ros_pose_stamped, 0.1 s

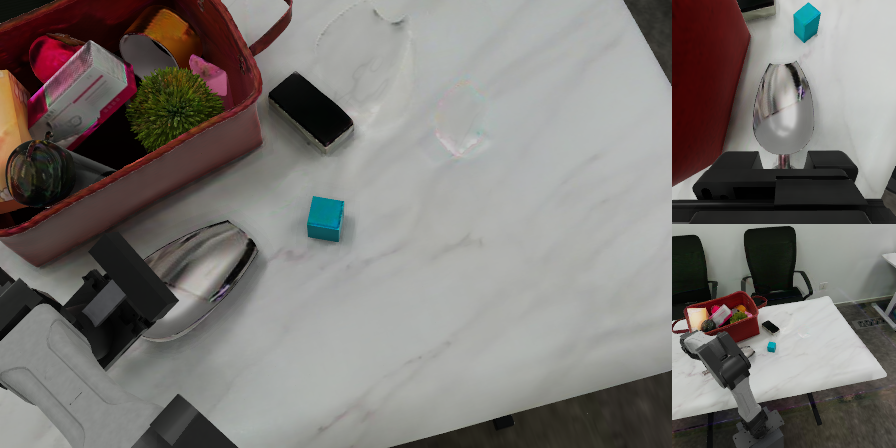R 332 40 57, 19 -45 -87, -98 -13 -15, 16. Camera 1 -33 959, 31 -22 -93, -58 -81 0
pose: {position: {x: 0.3319, y: 0.0402, z: 0.0571}, orientation: {x: 0.717, y: -0.651, z: 0.229, w: 0.103}}
gripper: {position: 0.0157}

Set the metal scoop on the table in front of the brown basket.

pose: {position: {x: 0.3320, y: 0.0401, z: 0.0572}, orientation: {x: 0.716, y: -0.651, z: 0.229, w: 0.103}}
gripper: {position: 0.0000}
